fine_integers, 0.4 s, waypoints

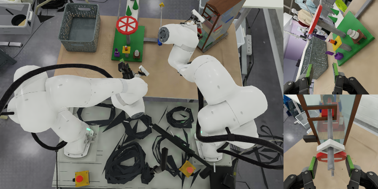R 532 -273 222, 54 -61 -58, -75 -66 -1, 59. L 353 127 153, 95 26 -19, -4 -50 -87, 42. Camera -239 24 1178, 37 0 -93, 3 -100 1
53176,-27282,22157,22773,-10393,11789,5934,35271,12736,15286,-17939,7752,-12610,4247

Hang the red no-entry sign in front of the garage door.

53257,-27281,21927,22755,-10416,11840,7536,35327,12664,15325,-17942,7750,-12593,4293
